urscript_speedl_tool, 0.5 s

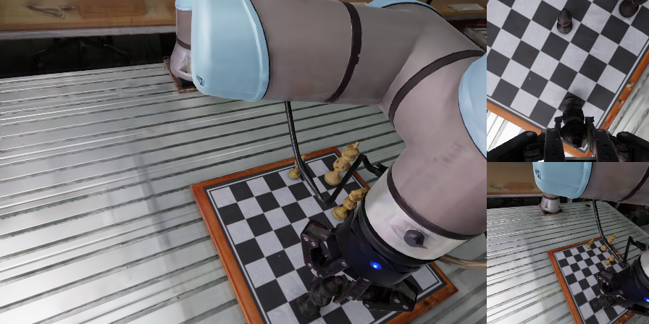R 175 377 132, 0 100 1, 82 1 -57, 29. Camera 500, 12 74 66, 99 -16 0

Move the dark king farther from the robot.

speedl(in_tool([0.000, -0.001, 0.001, 0.00, 0.00, 0.00]), a=5)
rq_move(108)
